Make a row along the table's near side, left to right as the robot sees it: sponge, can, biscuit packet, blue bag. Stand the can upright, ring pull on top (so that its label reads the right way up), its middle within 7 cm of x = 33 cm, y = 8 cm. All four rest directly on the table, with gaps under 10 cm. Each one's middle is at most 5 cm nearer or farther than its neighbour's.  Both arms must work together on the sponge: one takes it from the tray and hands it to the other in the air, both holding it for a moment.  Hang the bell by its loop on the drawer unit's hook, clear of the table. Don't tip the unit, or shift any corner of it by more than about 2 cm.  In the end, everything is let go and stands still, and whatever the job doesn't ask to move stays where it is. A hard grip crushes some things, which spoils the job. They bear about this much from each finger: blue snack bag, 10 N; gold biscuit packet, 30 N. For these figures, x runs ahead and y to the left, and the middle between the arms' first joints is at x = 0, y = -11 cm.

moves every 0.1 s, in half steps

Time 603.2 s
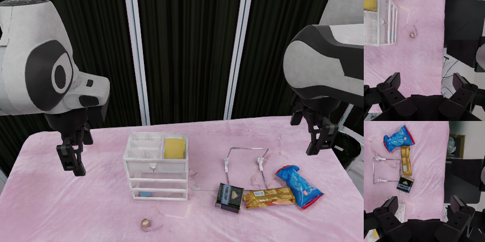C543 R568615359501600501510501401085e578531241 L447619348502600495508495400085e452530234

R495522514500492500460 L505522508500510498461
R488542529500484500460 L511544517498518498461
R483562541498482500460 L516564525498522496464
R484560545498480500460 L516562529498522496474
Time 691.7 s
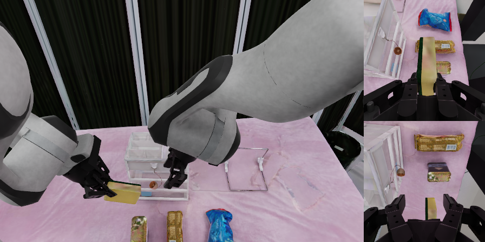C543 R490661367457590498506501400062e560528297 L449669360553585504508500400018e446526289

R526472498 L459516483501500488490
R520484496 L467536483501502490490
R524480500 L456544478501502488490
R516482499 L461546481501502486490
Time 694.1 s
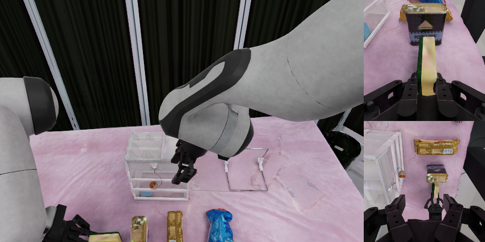C543 R494656367458591497507500400062e563526291 L429724348579561506507500400018e420573336

hold
hold
L502498500500500500540
L502498500500500500540
L502498500500500500540
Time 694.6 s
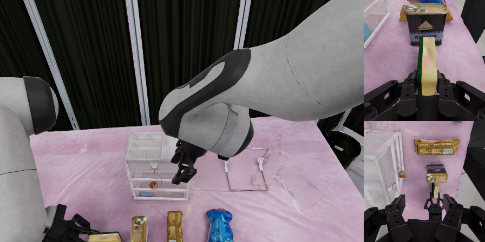C543 R494656367458591497507500400062e563526291 L429724348579561506507500400032e420573336

L500500500500500500534
L500500500500500500525
L500500500500500500516
L500500500500500500508
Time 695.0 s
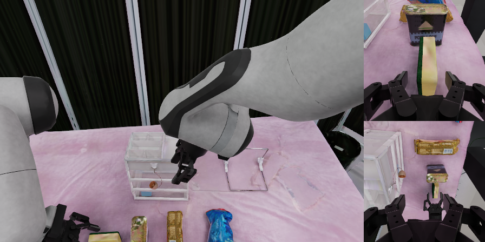C543 R494656367458591497507500400062e563526291 L429724348579561506507500400062e420572336

hold
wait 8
L488492499
L478482498
L464470497
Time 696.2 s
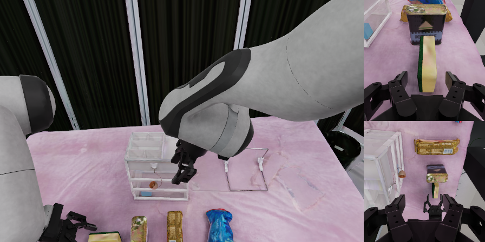C543 R494656367458591497507500400062e563526291 L426721348578562506507500400062e419571334

L462464497
L464456497
L468450497
L482464496
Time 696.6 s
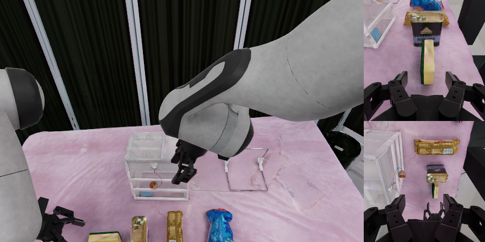C543 R494656367458591497507500400062e563526291 L419712348578562506508500400062e418565331

L490470497
L494472498
L490464499
L492468497
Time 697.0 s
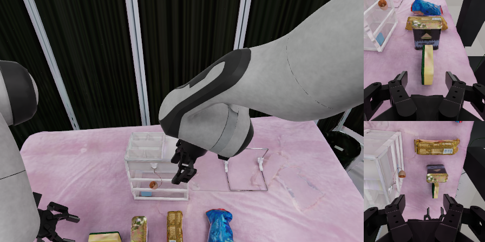C543 R494656367458591497507500400062e563526291 L417706347578562506508500400062e418560328

L496480496
L498486500
L498484502
L500482500
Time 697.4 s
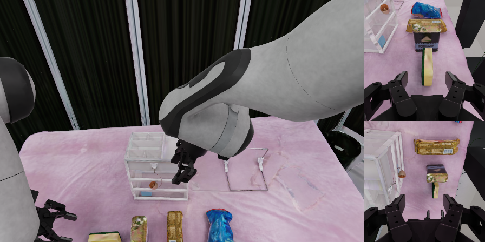C543 R494656367458591497507500400062e563526291 L416703347579562506508500400062e419558326

L500484498
L498484498
L498488500
L500494498
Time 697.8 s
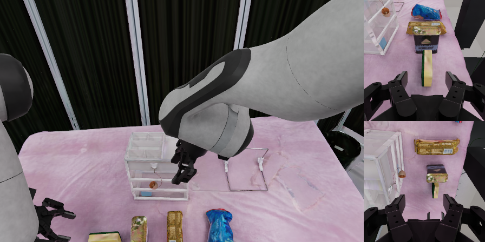C543 R494656367458591497507500400062e563526291 L415700347579562506508500400062e419556325

hold
hold
hold
hold
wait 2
